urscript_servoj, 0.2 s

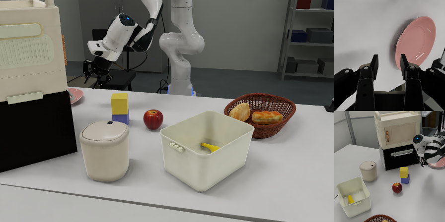R joints -8 2 -13 -127 -45 132 6, 495 -295 116, -3 -56 -83, 8 -83 56, 38. Camera 1601 358 542, -88 -24 -41, -27 96 0
servoj([-0.1344, 0.0411, -0.2255, -2.2171, -0.7936, 2.2974, 0.1008])
rq_move(144)

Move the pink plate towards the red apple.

servoj([-0.1737, 0.0442, -0.2690, -2.3471, -1.1271, 2.4144, 0.4244])
rq_move(179)
